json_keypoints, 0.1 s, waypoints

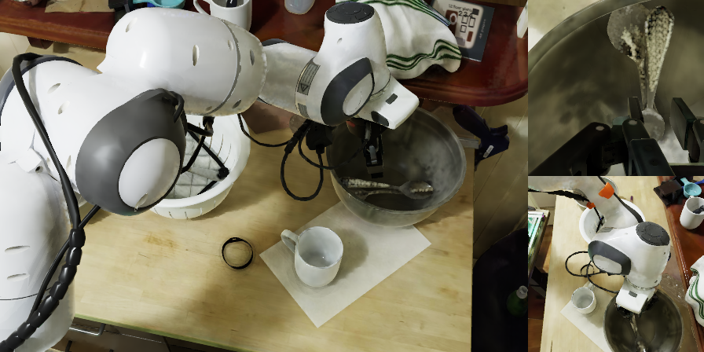R 596 -277 120, -2 -27 -96, 93 34 -12, 28. Camera -53 -310 1025, 51 20 -84, 37 -93 0
{"arm": {"points": [598.6, -244.5, 235.5, 573.5, -285.0, 122.7, 618.6, -268.6, 117.2]}}

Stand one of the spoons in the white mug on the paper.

{"arm": {"points": [602.0, -246.3, 233.3, 577.1, -283.8, 119.5, 622.0, -267.3, 114.4]}}
